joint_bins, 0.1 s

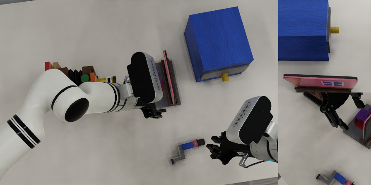R joints 6 78 -117 -123 -119 -66 180, 232 -161 130, 19 42 -89, 72 -68 -17, 16. L joints -52 -105 127 71 -69 -53 38, 363 -49 106, 12 -54 -83, -99 -8 -9, 59. Camera 168 24 921, 26 -4 -97, -14 -99 0

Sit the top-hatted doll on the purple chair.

130 123 128 127 128 126 123 67 136 127 134 142 143 131 114 254
